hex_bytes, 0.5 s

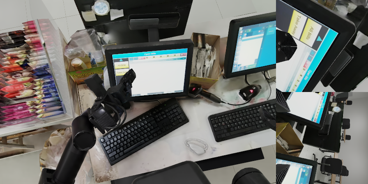R 453 750 198, -54 28 80, 82 -3 57, 103. L -26 864 326, 37 45 81, 76 -65 1, 0. Camera 1145, 0 96 27, 100 0 0

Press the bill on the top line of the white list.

80080080080080080000080A86D838800800800FFF
